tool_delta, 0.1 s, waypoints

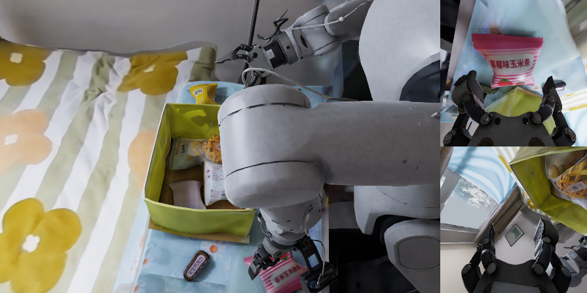R 13 674 758, -89 38 -25, 45 66 -60, 87. L 123 871 391, 0 100 0, -85 0 -53, 120. Camera 923, 0 77 63, 100 0 0

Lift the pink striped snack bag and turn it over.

R500500500500500500499 L499500518500500500501
